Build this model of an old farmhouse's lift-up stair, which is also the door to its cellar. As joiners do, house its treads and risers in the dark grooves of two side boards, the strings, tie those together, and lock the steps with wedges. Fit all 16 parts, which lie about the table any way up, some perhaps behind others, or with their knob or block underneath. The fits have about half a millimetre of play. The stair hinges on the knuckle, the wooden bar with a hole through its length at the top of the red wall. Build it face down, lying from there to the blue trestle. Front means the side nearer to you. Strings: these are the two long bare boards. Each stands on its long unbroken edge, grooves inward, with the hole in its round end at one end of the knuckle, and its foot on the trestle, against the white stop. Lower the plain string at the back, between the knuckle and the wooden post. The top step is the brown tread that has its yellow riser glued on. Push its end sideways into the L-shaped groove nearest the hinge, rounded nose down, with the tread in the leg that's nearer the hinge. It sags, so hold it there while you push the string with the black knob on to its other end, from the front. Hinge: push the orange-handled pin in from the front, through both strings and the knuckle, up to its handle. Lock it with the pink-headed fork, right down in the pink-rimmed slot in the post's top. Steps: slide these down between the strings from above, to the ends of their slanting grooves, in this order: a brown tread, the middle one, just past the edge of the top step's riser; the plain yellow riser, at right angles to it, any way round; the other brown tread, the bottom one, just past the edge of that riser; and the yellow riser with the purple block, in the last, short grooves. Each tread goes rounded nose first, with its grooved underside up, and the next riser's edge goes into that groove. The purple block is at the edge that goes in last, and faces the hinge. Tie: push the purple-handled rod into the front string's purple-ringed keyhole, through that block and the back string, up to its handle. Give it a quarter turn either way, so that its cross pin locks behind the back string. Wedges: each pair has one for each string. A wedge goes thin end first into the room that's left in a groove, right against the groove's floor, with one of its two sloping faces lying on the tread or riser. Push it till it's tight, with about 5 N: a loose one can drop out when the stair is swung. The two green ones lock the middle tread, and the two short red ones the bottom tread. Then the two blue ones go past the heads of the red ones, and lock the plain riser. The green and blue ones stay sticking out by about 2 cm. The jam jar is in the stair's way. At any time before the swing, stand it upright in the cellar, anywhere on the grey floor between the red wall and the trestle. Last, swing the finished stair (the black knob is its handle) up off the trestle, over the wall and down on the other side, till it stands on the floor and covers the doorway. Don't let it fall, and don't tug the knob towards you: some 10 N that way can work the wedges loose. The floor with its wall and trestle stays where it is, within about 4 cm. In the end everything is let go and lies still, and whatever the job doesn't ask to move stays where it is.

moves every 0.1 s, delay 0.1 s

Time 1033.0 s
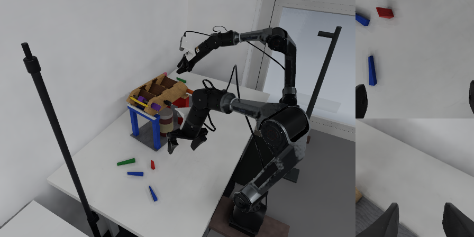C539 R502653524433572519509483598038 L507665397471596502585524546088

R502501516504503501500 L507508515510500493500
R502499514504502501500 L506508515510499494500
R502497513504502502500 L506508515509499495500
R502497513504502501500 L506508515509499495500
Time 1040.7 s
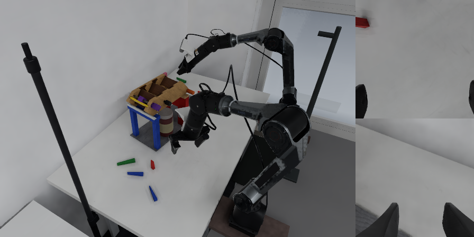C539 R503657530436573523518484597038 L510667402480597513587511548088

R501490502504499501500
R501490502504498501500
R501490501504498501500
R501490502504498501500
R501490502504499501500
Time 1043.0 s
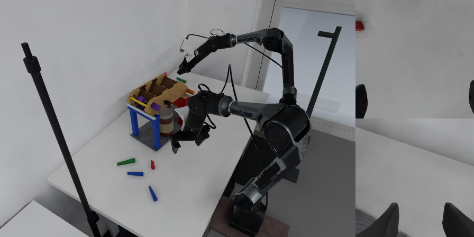C539 R504660535437573526526488596038 L511667403485597520587504548088

R512522536498514499500 L514493510514502493500
R511521534498513499500 L513493511514502494500
R513521534498513500500 L512490512516501495500
R514521534498513500500 L510488513517501495500
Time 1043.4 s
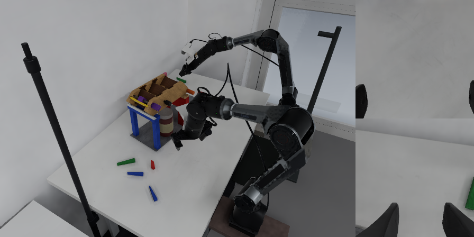C539 R507668545443576531540493591038 L514665406490594532588493547088

R514519532498512500500 L508487513517501496500
R516520532498512500500 L507484515518500497500
R517521532498513500500 L506482516519500498500
R516517527499511500500 L505483514517499498500
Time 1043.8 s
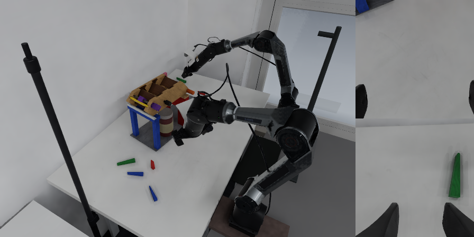C539 R511677554448578535555499584038 L515661410493588548588483544088

R516516525499510500500 L502478515519499500500
R516515525499509500500 L500473516522498501500
R512508518501506500500 L497467516524498503500
R507501510502502499500 L494464516525497504500
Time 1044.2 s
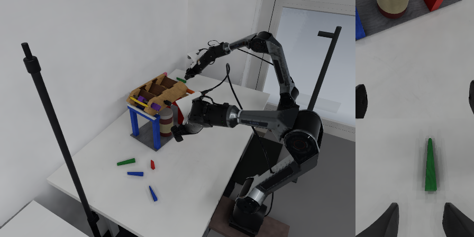C539 R516685562453580538566503575038 L514655414491577563588477541088

R503495504504499499500 L492462513525496505500
R501493502504497499500 L490460511525495506500
R501493502504497499500 L488459508525494507500
R501493502504497499500 L488460506523494508500
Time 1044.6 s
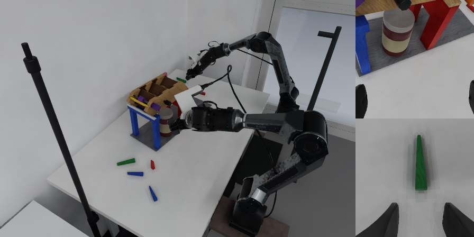C539 R517686564454580539568504573038 L509646418482560578589476539088

R501493502504497499500 L493468505518496505500
R501493502504497499500 L495472504516497504500
R501493502504497499500 L496475503515497503500
R501493501504497499500 L497475502514497503500
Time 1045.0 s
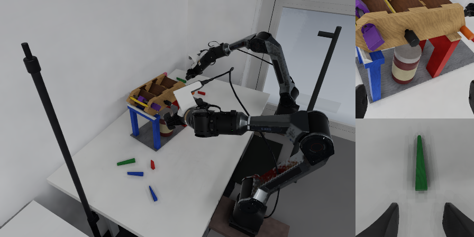C539 R517686564454580539568504573038 L504637418471544585589479541088

R501494501504497499500 L498477502513497503500
R501494501503498499500 L499479502512498502500
R501493501503498499500 L500482502511499501500
R501493501503498499500 L501483502510499500500
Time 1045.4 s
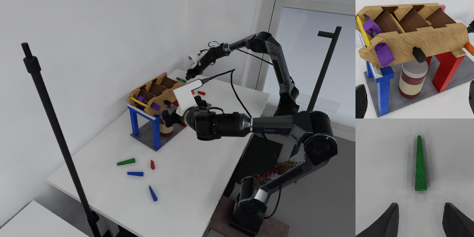C539 R517686564454580539568503573038 L501633418465537586588481544088

R501493501503498499500 L502483503510500500500
R501493501503498499500 L503483503510500501500
R501493501503498499500 L503484503510500500500
R501493501503498499500 L504487504509501499500
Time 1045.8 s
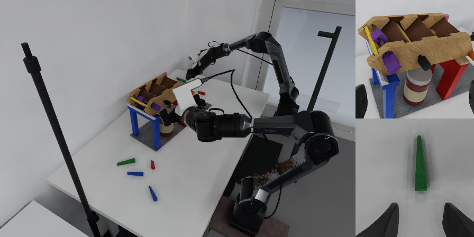C539 R517686564454580539568503574038 L500631417462534586587482545088

R501494501 L505489504508501498500
R501495500 L506491505507501498500
R500496500 L506491505507502498500
R500497499 L506491505507502498500
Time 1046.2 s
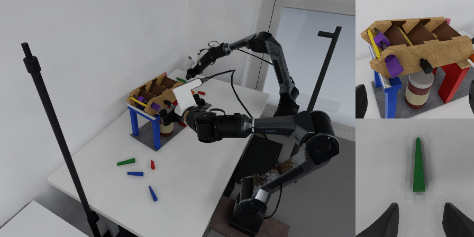C539 R517685564454580540567501575038 L499630417461532586587482546088

R500496499 L507491505507502498500
R500497499 L507491505507502497500
R500497499 L507491505507502497500
R500497499 L507491505507502497500
R500497499 L507491505507502498500
R500497499 L507491505507502498500
R500497499 L507491505507502497500
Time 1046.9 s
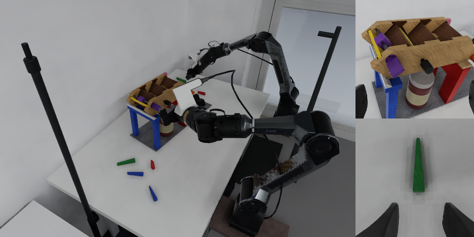C539 R517685564454579540567501575038 L499630417461532586587482546088

L507491505507502497500
L506491505507502497500
L506491505507502498500
L507491505507502498500
L507491505507502497500
L507491505507502497500
L507491505507502497500
L507491505507502497500
L507490505507502497500
L507491505507502498500
L507491506507502498500
L507491505507502498500
L506490505507502497500
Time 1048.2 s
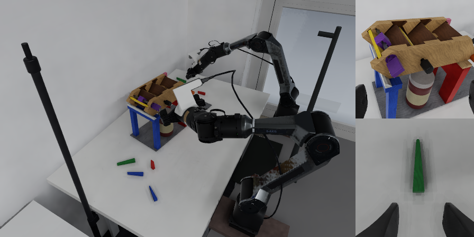C539 R517684564454579540567501575038 L499630417461532586587483546088

L506490505507502497500
L507490506507502497500
R495508504 L507490506507503498500
R491515508 L506490505507502498500
R487520511 L507490505507502498500
R486521511 L507490506507503497500
R487518510 L507490505507502497500
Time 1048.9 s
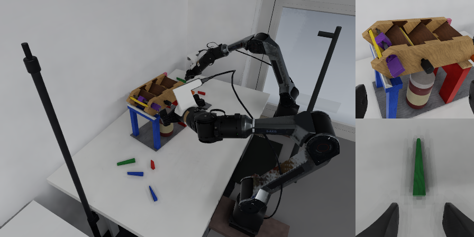C539 R515690566455580540566500575038 L499630417460532586587483546088

R490510508 L507490505507502497500
R491507508 L507491506507503497500
R491505508501500503500 L507491506507503498500
R491506508501500503500 L507490506507503498500
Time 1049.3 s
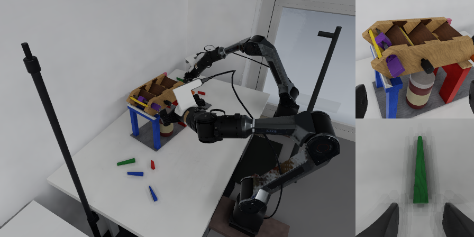C539 R513693567456580539566500575038 L499630417460532586587483546088

R492506508 L507490506507503497500
R492506508 L507491506507502497500
R492506509 L507490506507503497500
R493504508 L507491506507503497500
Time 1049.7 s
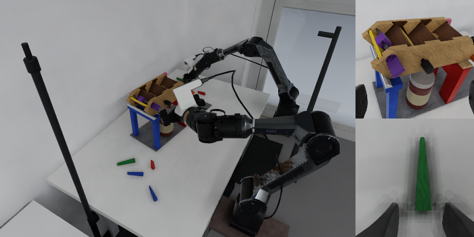C539 R512696568455580539566500575038 L499630417460532586587483546088

R495502507 L507491505507502497500
R496499506 L507491506507503497500
R497499506 L507491506507503497500
R497499506 L507491506507503497500
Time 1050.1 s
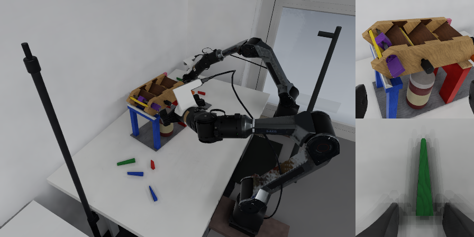C539 R511696568455580539566500575038 L499630417460532586587483546088

R497499506 L507490506507503497500
R497499506 L507490506507503497500
R497499505 L506492505506502497500
R498499505 L506493505505502498500
R499499504 L506493505505502498500
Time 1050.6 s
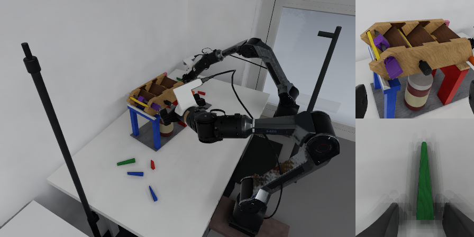C539 R510696569454580540566500575038 L499630417461531587587482546088

R500499503 L505493504505502498500
R500499503 L505493504505502498500
R500499503 L505493504505502498500
R500499503 L505493504505502498500
R500499503 L505493504505502498500
R500499503 L505494504504502498500
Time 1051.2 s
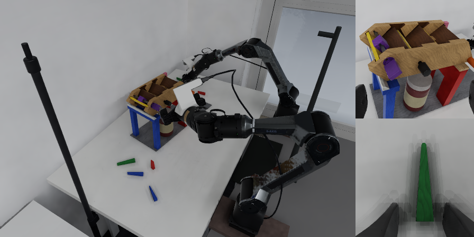C539 R510696569454579540566500575038 L499629417461530587587481545088

R500499502 L505495503504502498500
L504495503504501498500
L504495503503501499500
L504496503503501499500
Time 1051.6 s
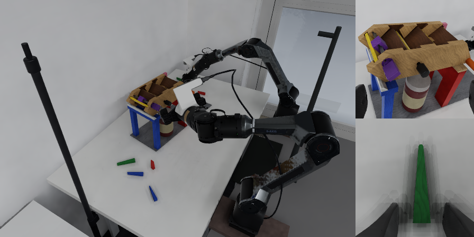C539 R510696570454579540566500575038 L500629418462530588587480545088

L503496502503501499500
L503496502503501499500
L503496502503501499500
L503496502503501499500
L504496503503501498500
L504496503503501498500
L503496502503501499500
L503496502503501499500
L503496502503501499500
R500500500500500500463 L504496503503501499500
R500500500500500500463 L504496503503501498500
R500500500500500500478 L503496502503501498500
R500500500500500500488 L503496502503501499500
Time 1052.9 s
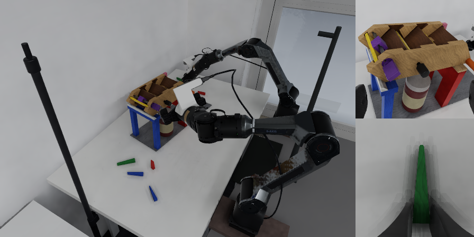C539 R510696570454579540566501575014 L500629418462530588587480545088

R500500500500500500488 L503496502503501499500
R500500500500500500488 L504496503503501499500
R500493500 L504496503503501499500
R500485500 L503496502503501499500
R501479500 L503496502503501499500
R501473500 L503496502503501498500
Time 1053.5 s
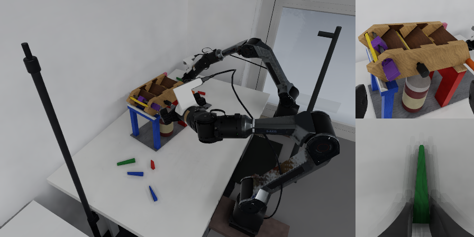C539 R510695570454579540566501575014 L500629418462530588587480545088

R501477500 L504496503503501498500
R501484500 L504496503503501499500
R502491499 L503496502503501499500
R502493499 L503496502503501499500
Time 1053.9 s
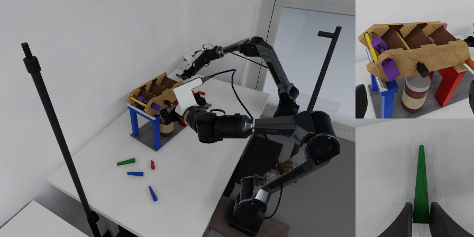C539 R510691570453579540566501575014 L500629418462530588587480545088

R502493500 L503496502503501499500
R502494500 L503496503503501499500
R502493500 L504496503503501499500
R501493499 L503496502503501498500
R501493499 L503496502503501499500
R501493499 L503496502503501499500
R501493499 L504496503503501499500
R501493499 L504496503503501498500
R501494499 L503496502503501498500
R500496500 L503496502503501499500
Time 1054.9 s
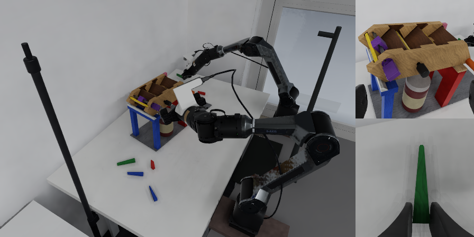C539 R510690570454579540566501575014 L500629418462530588587480545088

L503496502503501499500
L504496503503501499500
L504496503503501499500
L503496502503501499500
L503496502503501499500
L503496502503501499500
L503496503503501499500
L504496503503501499500
L503496502503501499500
R496495496503496499490 L501493504501503502500
R493490492506492498490 L499490507500504506500
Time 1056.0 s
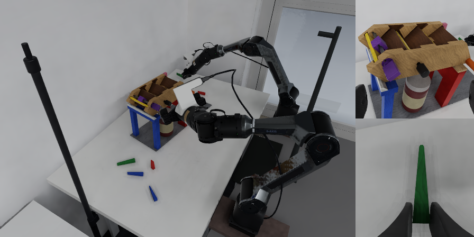C539 R510689570454579540566500575014 L500629418462530588587480545088

R488483486509487497490 L497486510497506511500
R485477482512483496490 L496484512495508515500
R483475478514481495490 L494484513494509517500
R483474477515480495490 L493484513494508517500
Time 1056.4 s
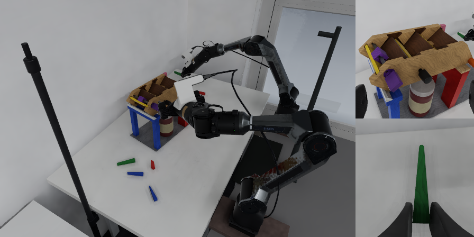C539 R507683566450576541554491584014 L497626419463529588592496540088

R484474477515480495490 L494485512494508515500
R485474477515480495490 L496486512495507514500
R485474476516480495490 L497490508498505509500
R486474476516481495490 L500493506500503505500
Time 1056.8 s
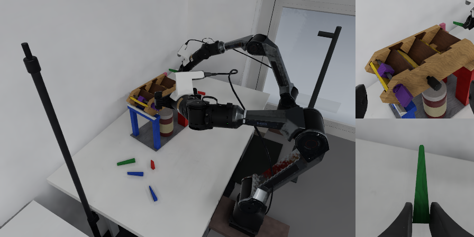C539 R502675560445573540536477591014 L495623421465531589594511533088

R486474476516481495490 L501495504
R487474475516481495490 L502494504
R487473475517481496490 L501494504
R487472475517481496490 L501494504
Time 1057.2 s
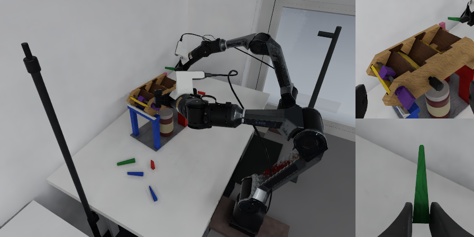C539 R499667553440570540515461591014 L494623422465531589594514532088

R487472474518482497490 L501494504
R488472473518482497490 L501495503
R489472474518482497490 L501495503
R489473473518482497490 L501495503
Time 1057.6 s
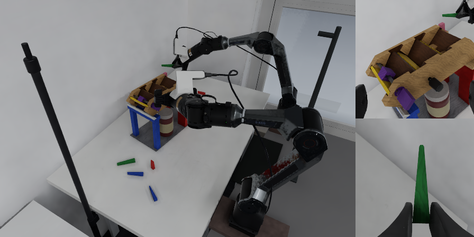C539 R495658545435565539495445583014 L494623422466531589594514531088

R490474473518482497490 L501495503
R491474473518483497490 L501495503
R492472472519483497490 L500496502
R492472472519483498490 L500496502
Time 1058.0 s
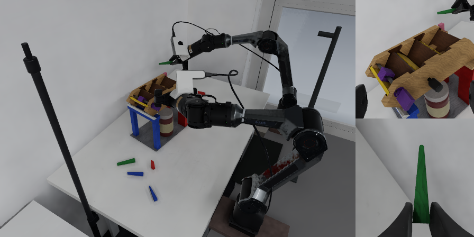C539 R493648536429560537476430567014 L494623422466531589594514531088

R492472472519483498490 L500496502
R492472471519483498490 L500496502
R493473471520484498490 L500496502
R494473470520484499490 L500497501
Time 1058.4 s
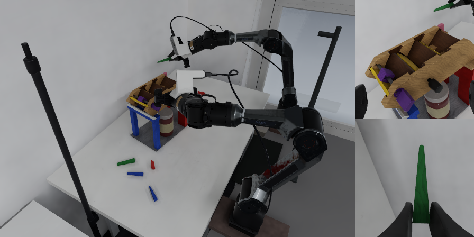C539 R491639528424555535463419546014 L494622422466530589594514531088

R495475470520484499490 L500497501
R495477469520484499490 L500497501
R495480468520484498490 L500498501
R495482468520485498490 L500498501
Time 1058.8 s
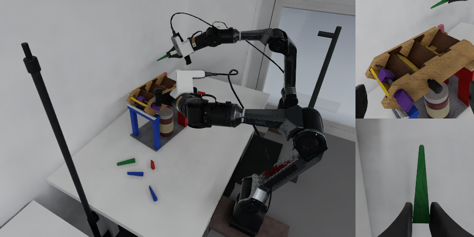C539 R491631520419550532456413524014 L494622422466530589594514531088

R495485467520485498490 L500498501
R495485468520485498490 L500498501
R495487467520485497490 L500498501
R495490466521485497490 L500498501
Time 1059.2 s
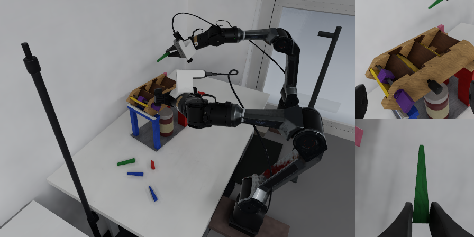C539 R490624510415546527452413495014 L495622423466530589594514531088

R495495464521484497490
R494498463520484497490
R494502464519485496490
R494506467518487496490
